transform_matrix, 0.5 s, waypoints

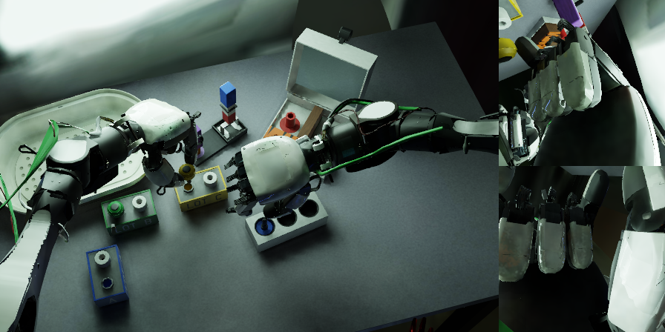R 379 4 110, -47 37 -80, -18 -93 -32, 19, tips 42 96 67, 45 51 72, 24 75 5, 38 73 -10, 51 70 -25. L 502 89 94, -51 -51 -70, 71 -71 0, 27, tips 35 -94 74, 37 -42 77, 22 -73 12, 37 -72 -1, 51 -71 -14. Camera -18 164 1008, 46 -17 -87, -35 -94 0
right matrix: 0.862 -0.183 -0.473 0.379 0.004 -0.930 0.367 0.004 -0.507 -0.318 -0.801 0.110; gripper: 0.019; thumb: 0.042 0.096 0.067; index: 0.045 0.051 0.072; middle: 0.024 0.075 0.005; ring: 0.038 0.073 -0.010; little: 0.051 0.070 -0.025
left matrix: 0.492 0.708 -0.506 0.502 0.492 -0.706 -0.510 0.089 -0.718 0.002 -0.696 0.094; gripper: 0.027; thumb: 0.035 -0.094 0.074; index: 0.037 -0.042 0.077; middle: 0.022 -0.073 0.012; ring: 0.037 -0.072 -0.001; little: 0.051 -0.071 -0.014

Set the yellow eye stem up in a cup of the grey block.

right matrix: 0.984 0.062 -0.164 0.359 0.161 -0.698 0.698 0.028 -0.071 -0.713 -0.697 0.174; gripper: 0.027; index: 0.045 0.050 0.072
left matrix: 0.110 0.785 -0.609 0.465 0.173 -0.619 -0.766 0.102 -0.979 -0.021 -0.203 0.144; gripper: 0.009
